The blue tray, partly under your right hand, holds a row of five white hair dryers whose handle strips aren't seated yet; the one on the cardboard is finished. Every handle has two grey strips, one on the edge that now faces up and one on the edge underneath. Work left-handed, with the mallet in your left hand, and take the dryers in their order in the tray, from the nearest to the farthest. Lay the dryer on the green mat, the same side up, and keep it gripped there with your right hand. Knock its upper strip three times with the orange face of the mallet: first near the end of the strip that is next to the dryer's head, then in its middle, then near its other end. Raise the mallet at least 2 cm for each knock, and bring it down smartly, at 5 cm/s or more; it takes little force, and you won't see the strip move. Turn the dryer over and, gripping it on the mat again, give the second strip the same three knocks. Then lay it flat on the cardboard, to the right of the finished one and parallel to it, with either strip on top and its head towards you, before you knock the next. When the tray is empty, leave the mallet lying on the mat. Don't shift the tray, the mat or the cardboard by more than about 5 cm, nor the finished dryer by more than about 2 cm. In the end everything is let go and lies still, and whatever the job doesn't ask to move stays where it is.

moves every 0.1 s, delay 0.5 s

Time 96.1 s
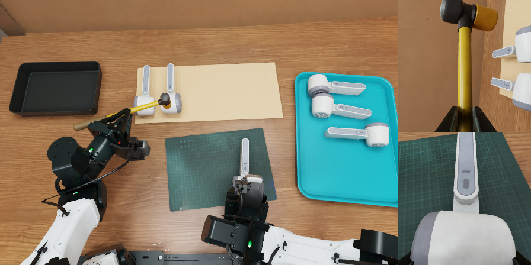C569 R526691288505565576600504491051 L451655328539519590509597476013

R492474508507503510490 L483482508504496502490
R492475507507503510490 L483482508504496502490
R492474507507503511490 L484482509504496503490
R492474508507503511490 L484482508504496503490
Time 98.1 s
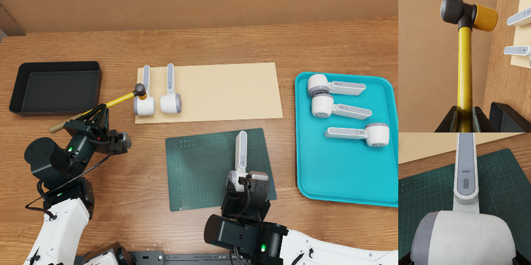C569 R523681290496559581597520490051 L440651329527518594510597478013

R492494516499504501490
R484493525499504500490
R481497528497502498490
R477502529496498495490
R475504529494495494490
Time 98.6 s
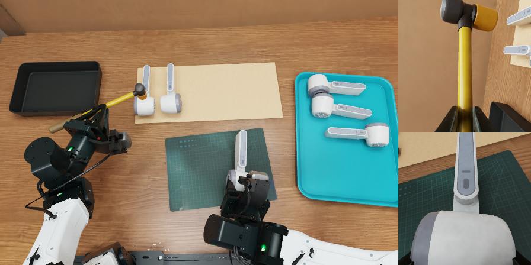C569 R522680290495558581597522490051 L440651329527518595510597478013

R474507529494492493490
R474508529493491493490
R476510530494490492490
R477511531494490493490
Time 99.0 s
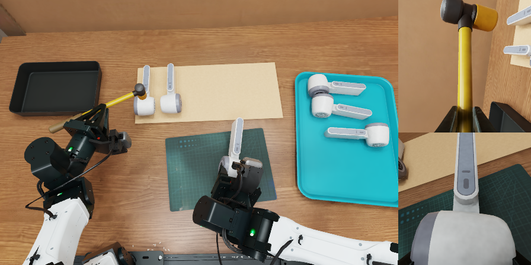C569 R516675300499557582595527483051 L440651329527518595510597478013

R478511532495490493490
R478511533495490493490
R479512534495490493490
R481512535496489494490
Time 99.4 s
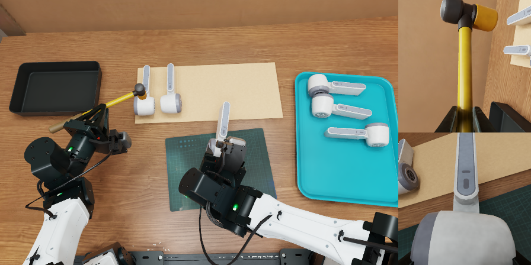C569 R508674311498558581596524485051 L440651329527518595510597478013

R484513536497489494490
R486514537497489493490
R486516537497489493490
R486516537497489494490
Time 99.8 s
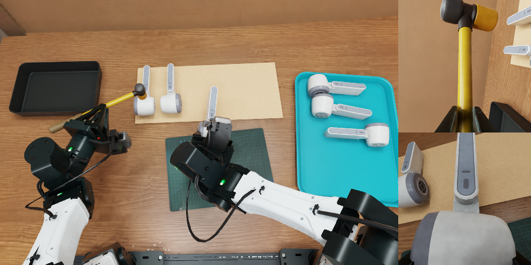C569 R501674324496559581597520490051 L440651329527518595510597478013

R488519535497490494490
R489522533496491494490
R491521521496492495490
R493526513495493496490
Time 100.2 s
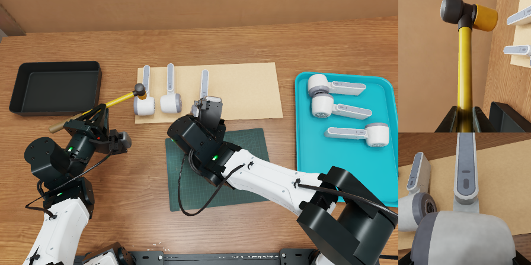C569 R498675337494558581598517495051 L440651329527518595510597478013

R493528509495494497490
R493529509495495497490
R495528507495496497490
R496524504495496498490
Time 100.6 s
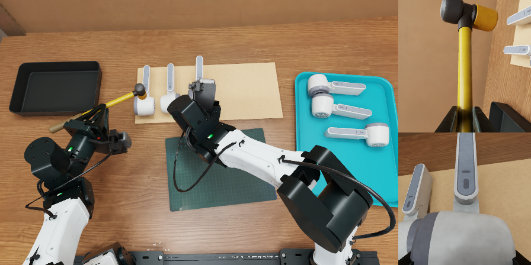C569 R496678349494558581599513498051 L440651329527518595510597478013

R496521503495496498490
R496521502495496499490
R497522501495496498490
R498523500495497498490
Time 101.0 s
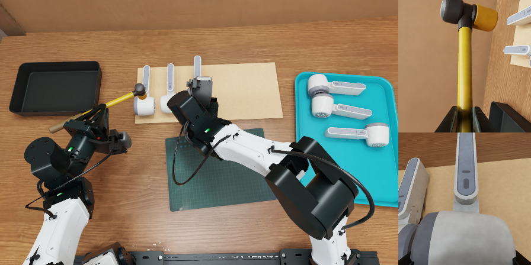C569 R495683352495560580600510500051 L440651329527518595510597478013

R497523500495497498490
R497520500496497498490
R498516500496497499490
R498514499496497499490
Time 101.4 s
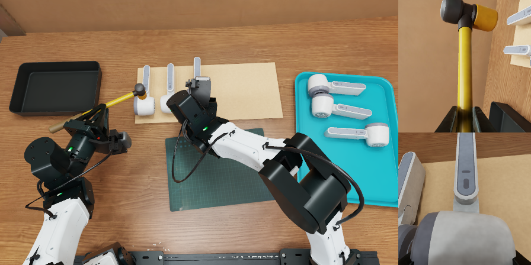C569 R495686353495561579600509500051 L440651329527518595510597478013

R498513500496497499490
R498513500496497499490
R499514499496497499490
R500514498496497499490
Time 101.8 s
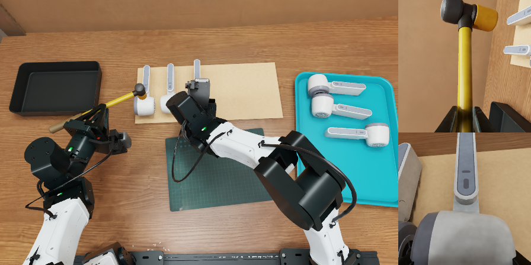C569 R495688353496562578600507499051 L440651329527518595510597478013

R500510497497497499490
R500505498
R500503498
R501502498
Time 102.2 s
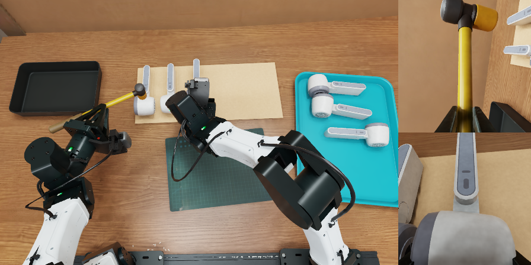C569 R494689353495563578600508500051 L440651329527518595510597478013

R502502499
R502502499
R502502499
R502502499
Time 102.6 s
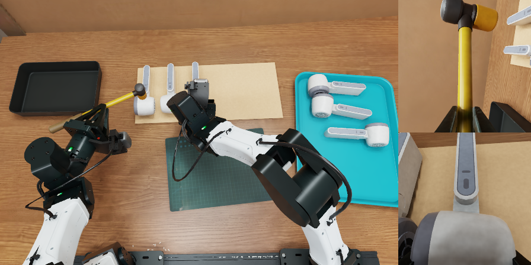C569 R494691353493564576600507502051 L440651329527518595510597478013

R501502499
R501502499
R501502499
R501502499
R501502499500501500515
R501502499500501500515
R501502499500500500511
R501502499
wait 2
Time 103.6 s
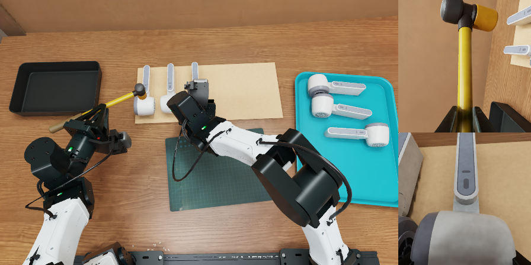C569 R494691353493564576600507503054 L440651329527518595510597478013

R499490502502500502500
R498482502503501503500
R497469502505500504500
R496455502507500506500
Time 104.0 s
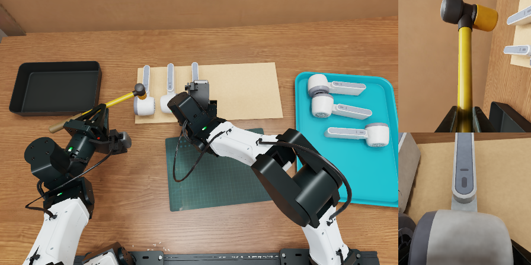C569 R494692353494565576600507503065 L440651329527518595510597478013

R498444501508501508500
R499437500509502510500
R510448497506505510500
R520462493502508509500
